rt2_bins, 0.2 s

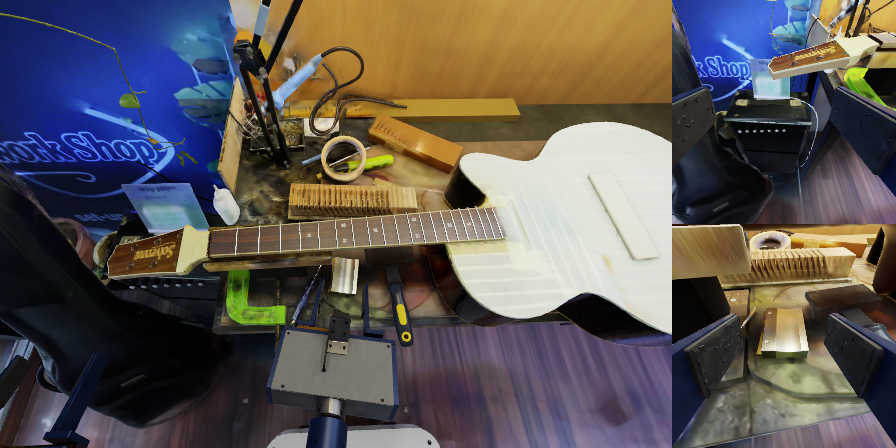R 487 32 43, 89 -14 -44, -15 -99 0, 64. L 385 396 110, 92 1 -38, 1 -100 0, 86. Camera 365 56 535, 45 -3 -89, -3 -100 2

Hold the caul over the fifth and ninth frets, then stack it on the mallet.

0 140 125 115 128 128 128 64 128 128 128 128 128 128 0
